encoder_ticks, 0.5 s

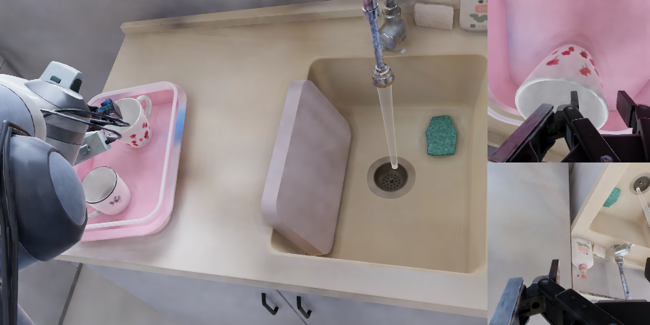R joints -2 -62 -9 -160 -5 127 -7, 351 -367 381, 48 0 -88, 0 100 0, 88. L joints -2 37 12 -102 -48 156 45, 730 418 75, 41 -13 -90, -1 99 -15, 46. Camera 7 -13 856, 55 17 -81, -16 -94 -31
2020,1340,1947,231,1993,3489,1971,88,2026,2466,2189,885,1504,3822,2562,46

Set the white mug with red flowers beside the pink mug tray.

2020,1340,1947,231,1993,3489,1971,88,2024,2461,2192,885,1507,3826,2559,0
